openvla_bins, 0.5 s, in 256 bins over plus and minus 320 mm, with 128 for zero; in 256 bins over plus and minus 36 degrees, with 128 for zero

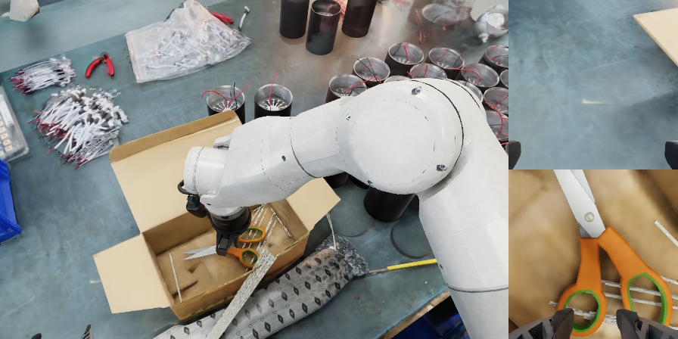R -36 148 784, 5 57 82, 21 -81 55, 28. L -335 294 638, -12 -30 95, 99 -12 8, 82. Camera 828, 0 -56 -83

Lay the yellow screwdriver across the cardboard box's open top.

128 110 102 128 128 128 83 128 128 128 128 128 128 255
